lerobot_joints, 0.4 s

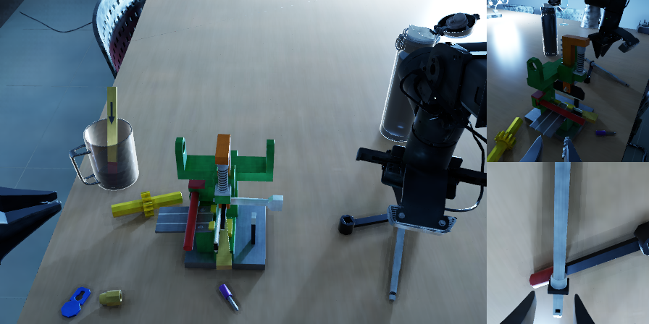R joints 5 126 115 -68 2 -159, 475 -259 76, 16 -2 -99, 26 97 2, 24. L joints 8 74 35 21 65 21, 327 194 195, 54 -84 -12, -84 -53 -5, 15. Camera -58 -41 600, 75 3 -65, 5 -100 0
{"right_j1.pos": 5.4, "right_j2.pos": 126.1, "right_j3.pos": 115.4, "right_j4.pos": -67.8, "right_j5.pos": 1.8, "right_j6.pos": -159.3, "right_grip.pos": 28, "left_j1.pos": 7.7, "left_j2.pos": 73.9, "left_j3.pos": 35.1, "left_j4.pos": 20.6, "left_j5.pos": 64.9, "left_j6.pos": 21.1, "left_grip.pos": 17}

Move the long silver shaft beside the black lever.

{"right_j1.pos": 5.6, "right_j2.pos": 126.4, "right_j3.pos": 115.5, "right_j4.pos": -68.8, "right_j5.pos": 1.9, "right_j6.pos": -159.3, "right_grip.pos": 28, "left_j1.pos": 7.7, "left_j2.pos": 73.9, "left_j3.pos": 35.1, "left_j4.pos": 20.6, "left_j5.pos": 64.9, "left_j6.pos": 21.1, "left_grip.pos": 16}
